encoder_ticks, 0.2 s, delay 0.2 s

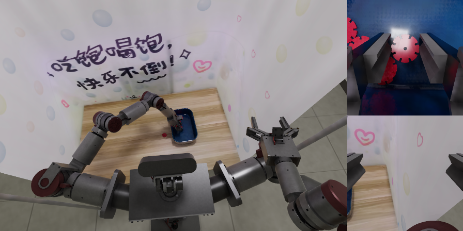R joints 132 84 -32 -83 145 112 61, 144 -366 569, 88 -24 -42, -19 -97 17, 82. L joints -10 106 56 -30 14 -56 -136, 396 -93 29, 3 -34 -94, -99 -10 1, 31. Camera -141 -13 1171, 48 -3 -88, -9 -100 -1
3545,3005,1688,1102,3696,3327,2738,82,1931,3253,2684,1710,2205,1409,497,31

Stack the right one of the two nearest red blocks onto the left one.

3545,3005,1688,1102,3696,3327,2738,82,1810,3208,2632,1597,2231,1392,447,30
